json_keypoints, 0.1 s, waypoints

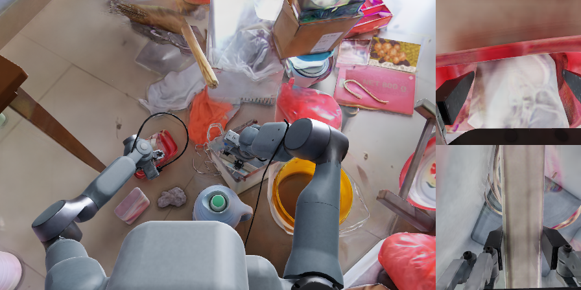R 490 -119 82, 5 11 -99, 88 -47 -1, 37. L 508 248 30, 20 5 -98, -52 85 -6, 98. Camera 39 -39 1431, 37 0 -93, 1 -100 0
{"right": {"points": [484.3, -132.3, 201.3, 464.6, -106.0, 82.4, 514.9, -133.0, 81.8]}, "left": {"points": [484.3, 241.3, 147.4, 477.7, 298.2, 26.6, 538.6, 197.4, 33.4]}}

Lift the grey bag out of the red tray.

{"right": {"points": [483.2, -131.2, 187.0, 479.6, -113.5, 67.9, 497.2, -122.9, 67.6]}, "left": {"points": [484.2, 240.1, 143.7, 477.5, 297.3, 22.8, 538.2, 195.4, 29.5]}}
